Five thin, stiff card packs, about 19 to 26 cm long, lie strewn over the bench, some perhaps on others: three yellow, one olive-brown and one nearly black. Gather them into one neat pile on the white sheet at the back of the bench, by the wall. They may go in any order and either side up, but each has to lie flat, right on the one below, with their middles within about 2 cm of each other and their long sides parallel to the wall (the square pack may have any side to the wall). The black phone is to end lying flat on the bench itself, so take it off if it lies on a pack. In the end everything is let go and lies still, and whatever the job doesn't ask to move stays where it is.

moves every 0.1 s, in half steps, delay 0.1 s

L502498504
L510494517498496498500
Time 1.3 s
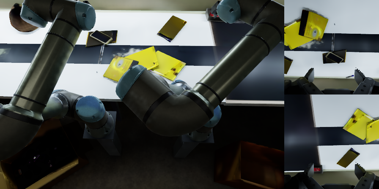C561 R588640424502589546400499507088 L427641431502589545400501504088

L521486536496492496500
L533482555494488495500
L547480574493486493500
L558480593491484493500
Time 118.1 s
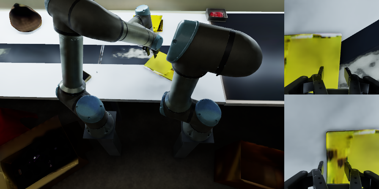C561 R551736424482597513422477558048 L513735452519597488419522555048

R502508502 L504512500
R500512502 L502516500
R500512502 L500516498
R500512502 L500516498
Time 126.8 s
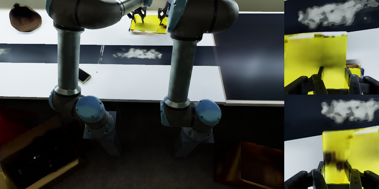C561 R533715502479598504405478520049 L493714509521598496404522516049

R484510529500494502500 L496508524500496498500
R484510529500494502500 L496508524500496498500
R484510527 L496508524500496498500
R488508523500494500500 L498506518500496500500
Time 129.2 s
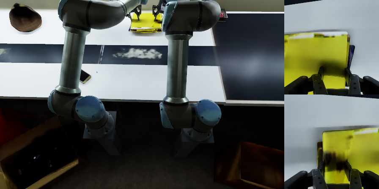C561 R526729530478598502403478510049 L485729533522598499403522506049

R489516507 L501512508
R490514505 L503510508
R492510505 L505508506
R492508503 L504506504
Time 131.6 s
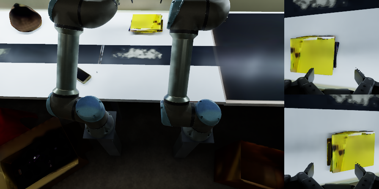C561 R538699531478597501403478510088 L471699536522597498403522506088

R504494500 L498494500
R504496500 L498494500
R504496500 L498496500
L498496500
hold
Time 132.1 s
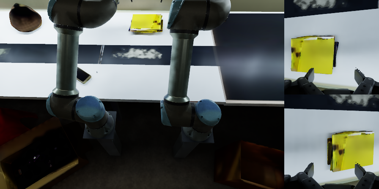C561 R539698530478597502403478510088 L471697536522598498403522506088

hold
hold
hold
hold
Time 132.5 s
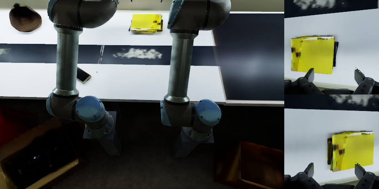C561 R539698530478597502403478510088 L471697536522598499403522506088

hold
hold
hold
hold
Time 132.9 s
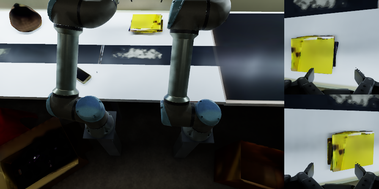C561 R539698530478597502403478510088 L471697536522598499403522506088

hold
hold
hold
hold
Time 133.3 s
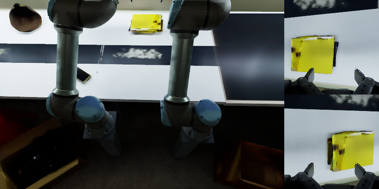C561 R539698530478597502403478510088 L471697536522598499403522506088

done
